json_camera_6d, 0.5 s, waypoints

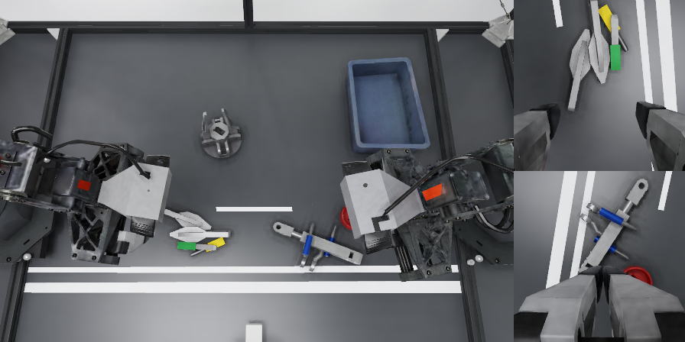R 143 79 495, -36 36 86, -18 -93 32, 0. L -162 65 537, 31 32 90, -12 95 -29, 57. Camera 704, -1 -29 -96
{"right": {"position": [0.143, 0.079, 0.495], "rotation": [-0.913, 0.043, -0.406, -0.185, -0.931, 0.316], "gripper": 0.000}, "left": {"position": [-0.162, 0.065, 0.537], "rotation": [0.944, 0.022, -0.329, -0.124, 0.948, -0.293], "gripper": 0.057}}

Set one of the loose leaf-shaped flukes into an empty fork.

{"right": {"position": [0.164, 0.071, 0.505], "rotation": [-0.942, 0.057, -0.330, -0.158, -0.945, 0.288], "gripper": 0.000}, "left": {"position": [-0.162, 0.065, 0.537], "rotation": [0.944, 0.020, -0.330, -0.123, 0.948, -0.293], "gripper": 0.057}}
